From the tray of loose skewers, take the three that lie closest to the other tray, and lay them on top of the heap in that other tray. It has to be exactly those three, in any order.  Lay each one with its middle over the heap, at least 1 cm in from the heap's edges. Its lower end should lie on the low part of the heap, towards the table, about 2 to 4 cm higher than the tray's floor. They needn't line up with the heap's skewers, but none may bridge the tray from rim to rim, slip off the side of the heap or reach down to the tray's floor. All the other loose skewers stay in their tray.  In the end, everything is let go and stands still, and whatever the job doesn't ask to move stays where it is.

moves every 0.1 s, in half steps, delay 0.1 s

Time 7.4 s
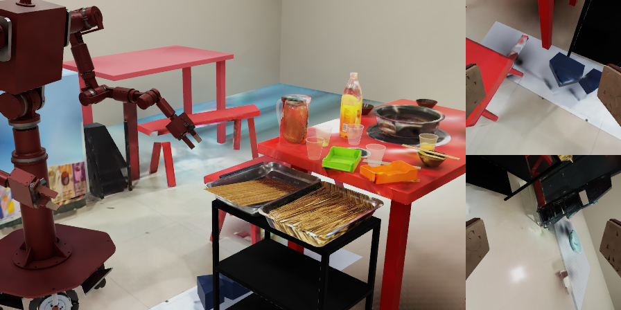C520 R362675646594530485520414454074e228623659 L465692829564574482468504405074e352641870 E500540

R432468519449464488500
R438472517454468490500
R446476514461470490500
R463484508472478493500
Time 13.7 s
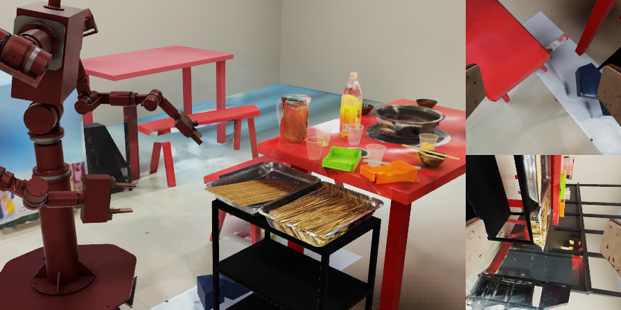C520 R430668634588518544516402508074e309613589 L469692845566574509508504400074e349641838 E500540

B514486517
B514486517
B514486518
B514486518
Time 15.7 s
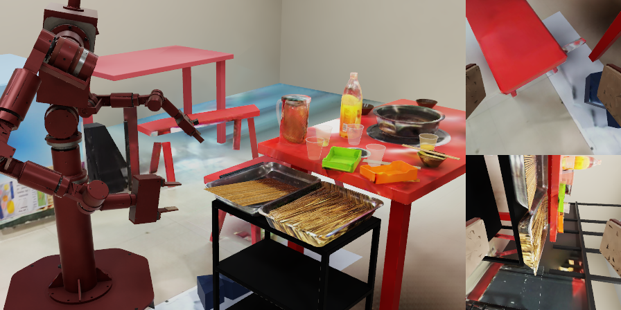C520 R465668637580518558514402510074e353613574 L468692852564574520525504403074e351641825 E500540

B514486517
B514486517
B514486518
B514486518
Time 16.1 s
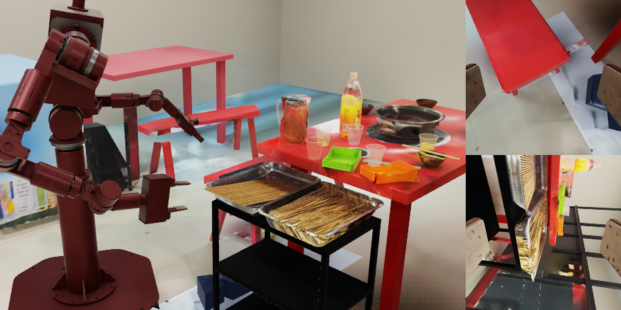C520 R472668639578518560514402511074e362613571 L468692854563574522528504404074e352641823 E500540

B514487517
B514487517
B513487517
B513486517
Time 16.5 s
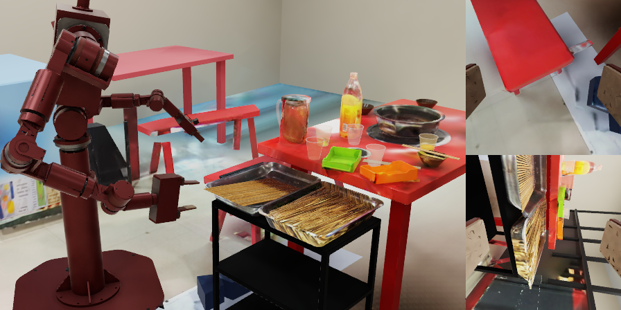C520 R479668640576518563513402511074e371613569 L468692855563574524531504405074e352641820 E500540

B513486517
B514486517
B514486517
B514486517
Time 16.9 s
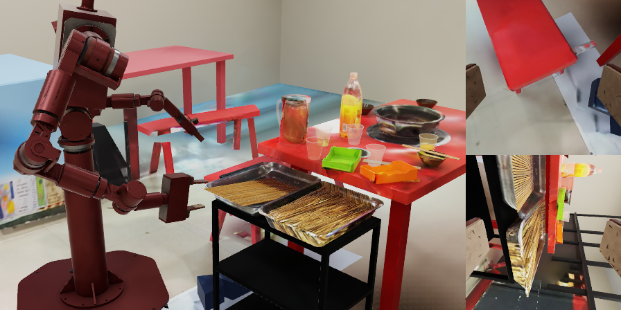C520 R485668642574518565513402512074e380613568 L467692857562574526534504406074e353641818 E500540

B514486517
B514486517
B514487517
B514487517
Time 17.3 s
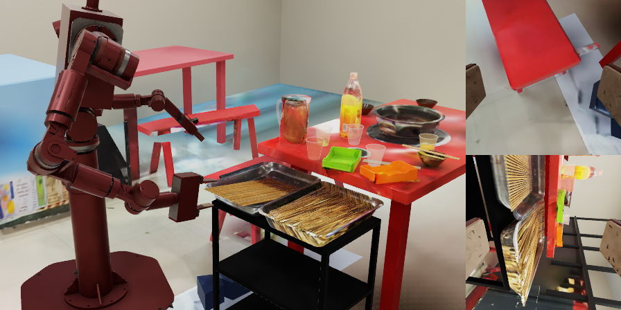C520 R492668644571518568513402512074e389613567 L467692858561574528537504407074e354641816 E500540

B510490512
B506493508
hold
hold
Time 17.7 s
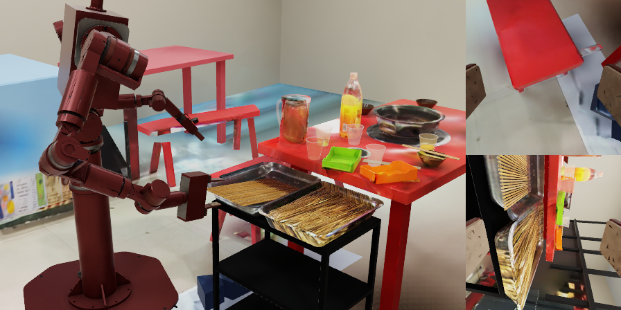C520 R496668646570518569512402513074e395613566 L467692859560574529539504408074e355641814 E500540

hold
hold
hold
R509504508
R520508515
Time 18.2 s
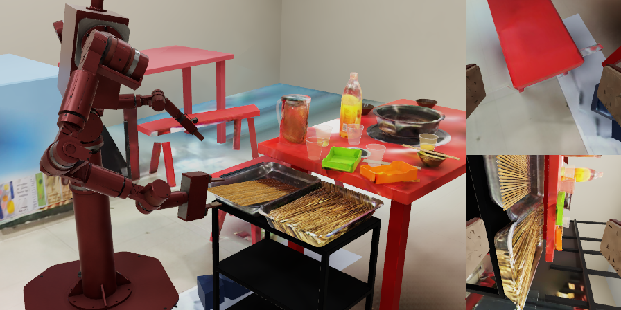C520 R497668646570517569512402512074e397614567 L467692859560574529539504408074e355641814 E500540

R539514530501500498500
R554520541503498497500
R557528546
R554534542
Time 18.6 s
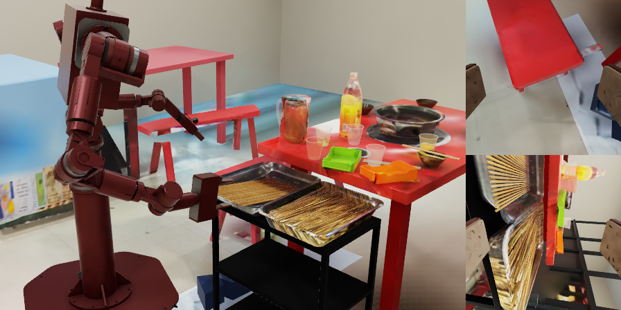C520 R507673653570516570511401511074e404621571 L467692859560574529539504408074e355641814 E500540

R541534537
R529534530
R518526519
R511514511
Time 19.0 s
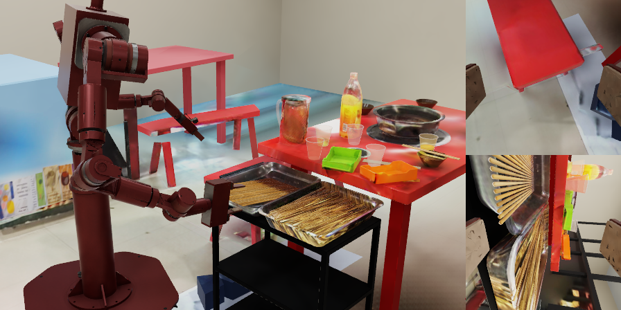C520 R514680659570516570511401511074e411628577 L467692859560574529539504408074e355641814 E500540

R504506506
hold
hold
hold
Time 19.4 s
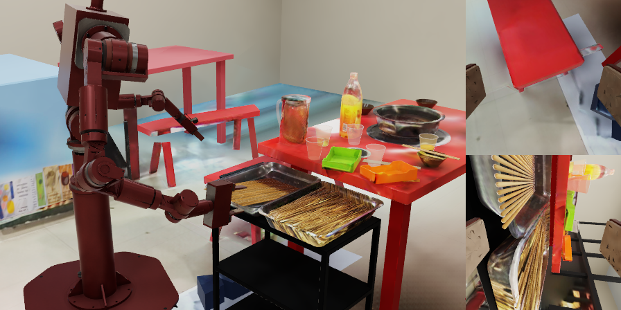C520 R515681660570516570511401511074e412630579 L467692859560574529539504408074e355641814 E500540

R504508506501500498488
R509518510501500498488
R513524514500500500478
R514526517500500500481
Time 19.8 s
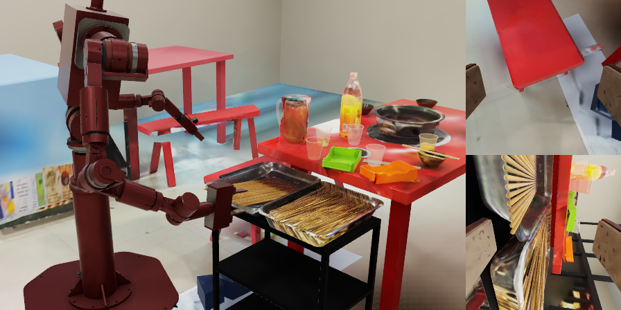C520 R516684661570515570511401511051e413631582 L467692859560574529539504408074e355641814 E500540

R511520515500500500485
R506514511500500500489
R504508506
hold
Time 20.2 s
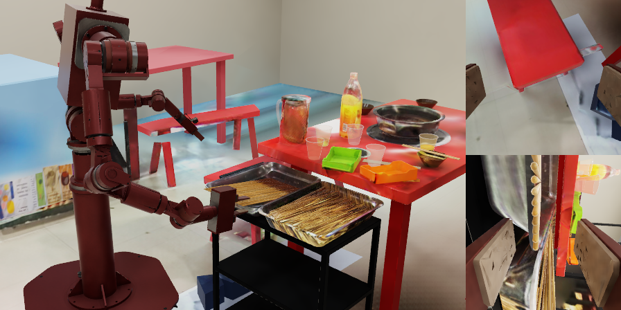C520 R518688664570515570511401511038e416634585 L467692859560574529539504408074e355641814 E500540

hold
hold
R500498500500500500463
R500498500500500500463
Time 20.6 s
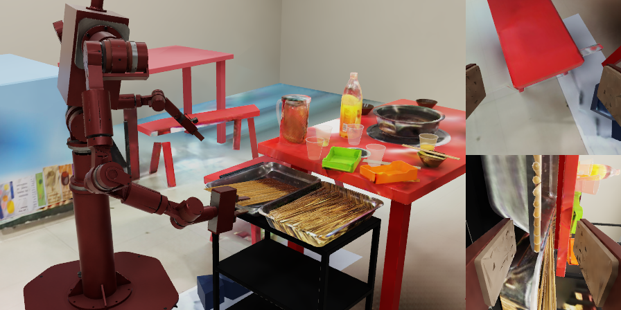C520 R518688664570515570511401511011e416634586 L467692859560574529539504408074e355641814 E500540

R500500500500500500489
hold
hold
hold
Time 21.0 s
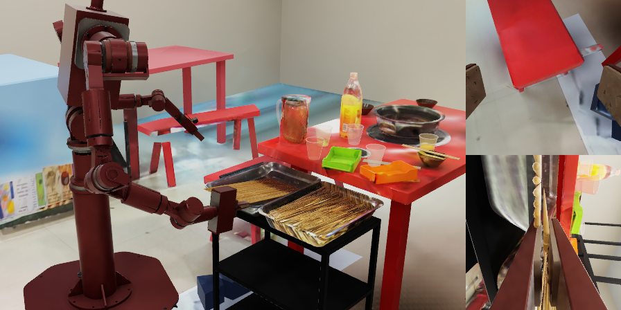C520 R518688664570515570511401511002e416633585 L467692859560574529539504408074e355641814 E500540

R499492497
R501482494
R500464485
R497450477501500498499
R494450467503500497499
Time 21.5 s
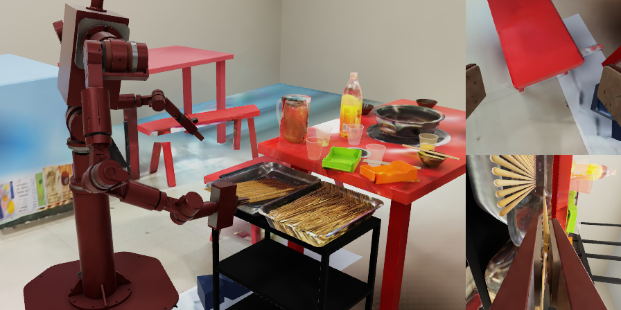C520 R517681662570515570510401511002e414631581 L466692859560574529539504408074e355641814 E500540

R490456461504500495499
R492468473
R494480482503500499499
R498490490
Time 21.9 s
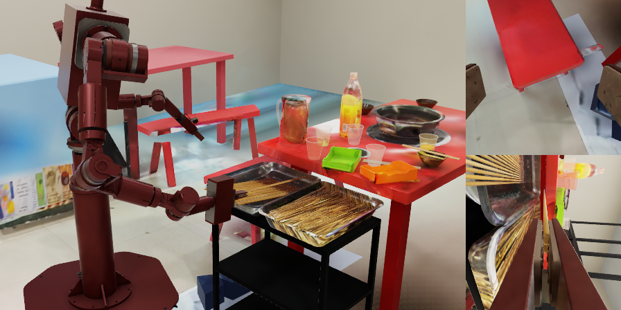C520 R516674656570511570508401508002e412627575 L467692859560574529539504408074e355641814 E500540

hold
hold
hold
R508500491
R517500481
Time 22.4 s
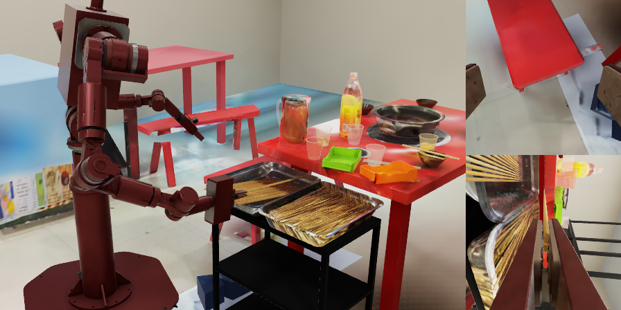C520 R516673655570511571508401508002e413626574 L467692859560574529539504408074e355641814 E500540

R534500460
R548498444
R554498434
R558498431
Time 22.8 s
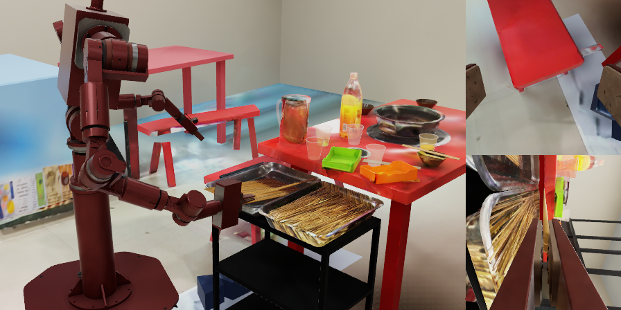C520 R525674644570511570508401508002e419624571 L467692859560574529539504408074e355641814 E500540

R557498433
R556498435
R552504439
R546512448
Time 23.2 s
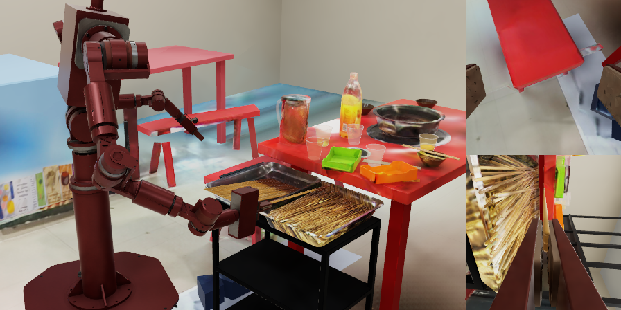C520 R537674629570511570508401508002e428623569 L467692859560574529539504408074e355641814 E500540

R529526469
R516538483497498501499
R506536496
R504530500
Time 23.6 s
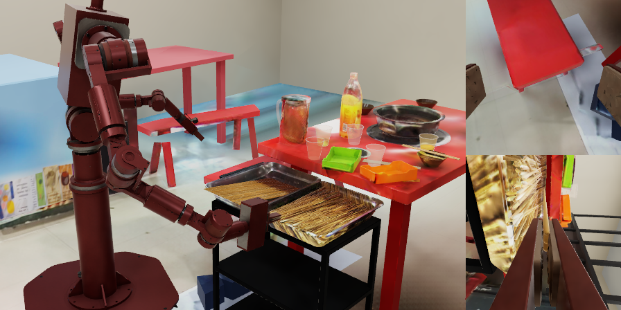C520 R541681624570512570509401509002e435625572 L467692859560574529539504408074e355641814 E500540

R502522501
R499512502
R499506502
hold
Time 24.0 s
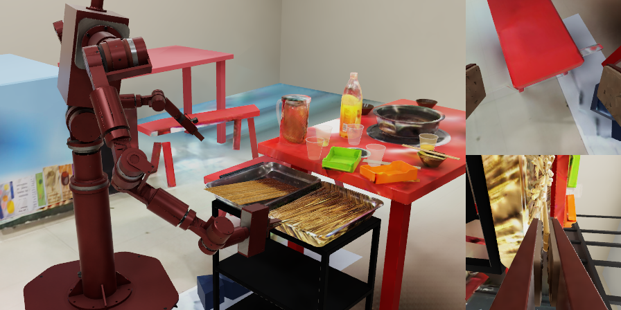C520 R541684624570512571509401509002e437627574 L467692859560574529539504408074e355641814 E500540

hold
hold
R500500500497500501533
R500500500499500502533
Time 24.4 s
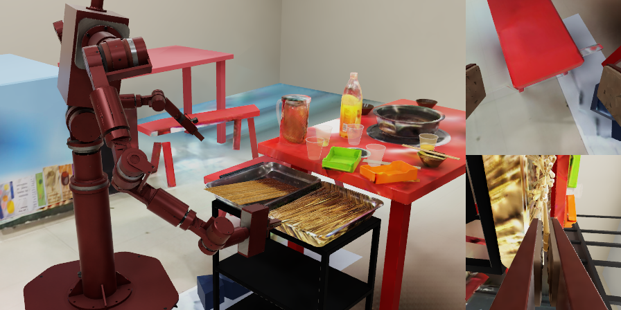C520 R541684624570513571509401509021e437627574 L467692859560574529539504408074e355641814 E500540

R502498501500500500513
hold
hold
hold
R489498489500500500510
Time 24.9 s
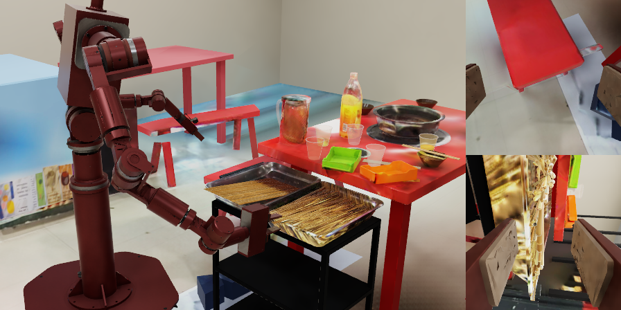C520 R541684624570513570509401509034e436626573 L467692859560574529539504408074e355641814 E500540

R479496478500500500510
R463486460500500500522
R448476448500500500519
R455470452500500500512
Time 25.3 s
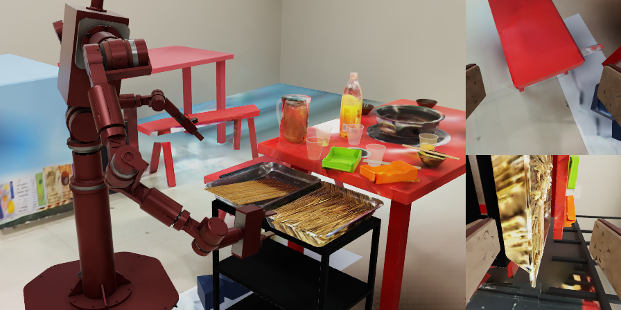C520 R534682617569513571509401509064e431623569 L466692859560574529539504408074e355641814 E500540

R465466461500500500508
R476474475500500500505
R483484484
R492492492
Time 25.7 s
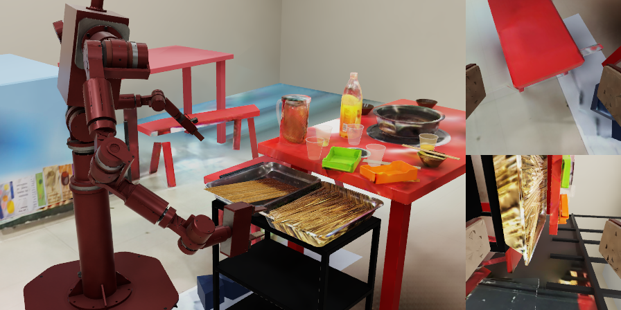C520 R528676611569513571509401509074e425618563 L466692859560574529539504408074e355641814 E500540

hold
hold
hold
hold
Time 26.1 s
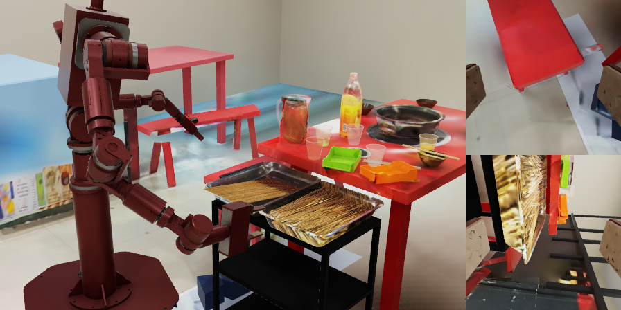C520 R527676611569513571509401509074e425617562 L466692859560574529539504408074e355641814 E500540

hold
hold
hold
hold
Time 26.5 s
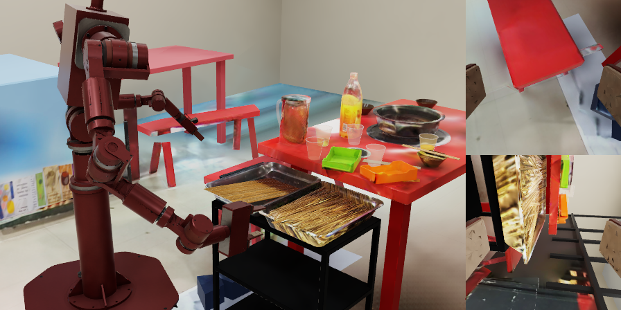C520 R527676611569513571509401509074e425617562 L466692859560574529539504408074e355641814 E500540

hold
hold
hold
hold
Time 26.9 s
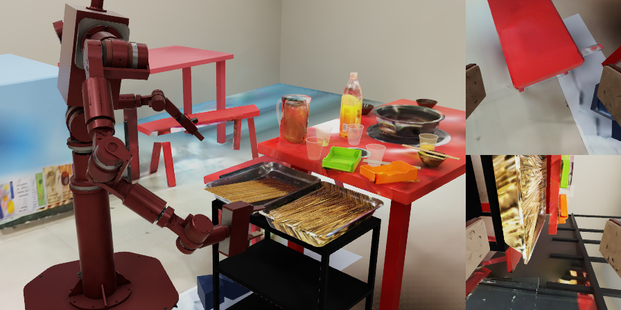C520 R527676611569513571509401509074e425617562 L466692859560574529539504408074e355641814 E500540

hold
hold
hold
hold
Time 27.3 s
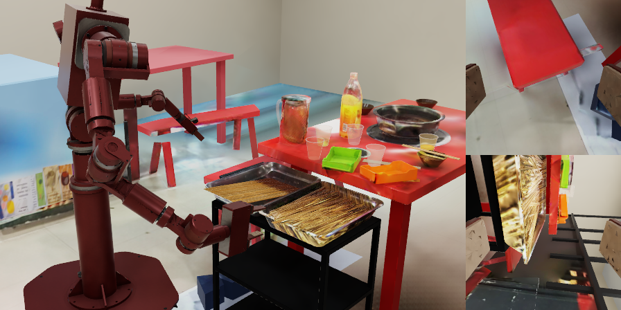C520 R527676611569513571509401509074e425617562 L466692859560574529539504408074e355641814 E500540

done
